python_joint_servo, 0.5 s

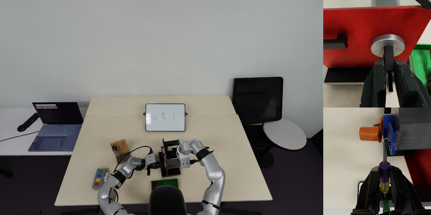R joints -107 -49 91 36 -19 -63 56, 361 -104 138, 26 4 -97, -8 100 2, 12. L joints -66 52 -60 11 -52 12 -49, 313 16 104, 7 -87 -49, -100 -7 -2, 10. Camera -55 12 1009, 67 -2 -75, -5 -100 -2
right.servo_j([-1.865, -0.854, 1.583, 0.620, -0.325, -1.097, 0.975])
right.gripper.move(0.012)
left.servo_j([-1.155, 0.912, -1.052, 0.187, -0.901, 0.209, -0.862])
left.gripper.move(0.010)

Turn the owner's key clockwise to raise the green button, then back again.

right.servo_j([-1.874, -0.759, 1.612, 0.828, -0.270, -1.233, 0.986])
right.gripper.move(0.000)
left.gripper.move(0.000)
